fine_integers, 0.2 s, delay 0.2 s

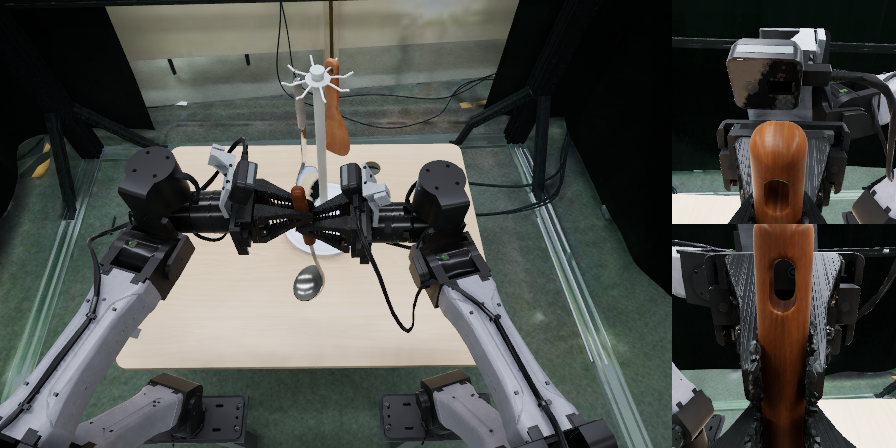R 207 -4 369, 1 100 -1, 100 -1 -2, 18. L 207 -5 399, 0 -100 0, -100 0 1, 18. Camera -101 -47 861, 53 0 -85, -1 -100 -1
20687,-410,36873,-12326,-11967,-11954,1777,20749,-453,39867,12175,-11995,12004,1771

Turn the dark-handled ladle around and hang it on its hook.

20576,-509,36875,-12326,-11967,-11954,6993,20749,-453,39867,12175,-11995,12004,0
